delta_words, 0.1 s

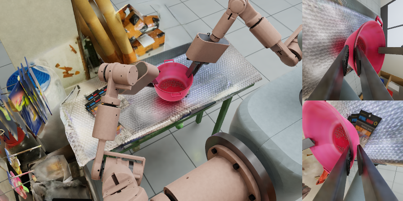R 161 851 771, -40 91 -14, 86 42 30, 11. L 7 848 721, 44 74 51, 75 -61 25, 13. Camera 959, 0 80 60, 100 0 0

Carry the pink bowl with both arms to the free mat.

R right 9 away 6 tipaway 0 close 6 L right 9 away 6 tipaway 0 close 5
